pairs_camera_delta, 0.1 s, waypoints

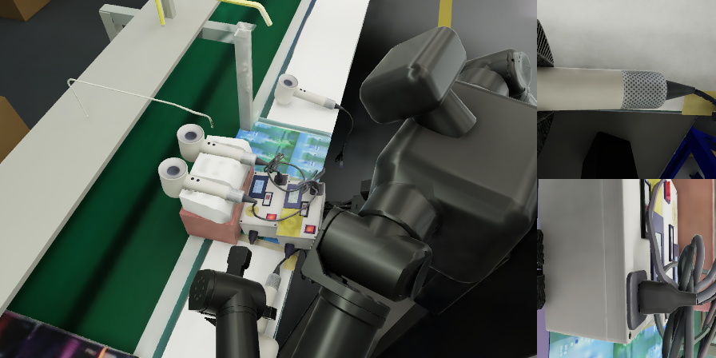R 164 106 1218, -86 7 50, 26 -79 56, 0. L -14 359 1001, 38 43 82, 91 -1 -41, 39. Camera 1074, -1 -58 -81

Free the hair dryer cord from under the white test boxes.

R: position x=-10 y=-9 z=-8 rotation rx=+0.6 ry=-2.4 rz=+1.6 | L: position x=+4 y=-1 z=-7 rotation rx=+2.4 ry=+1.3 rz=+16.4 grip=-39
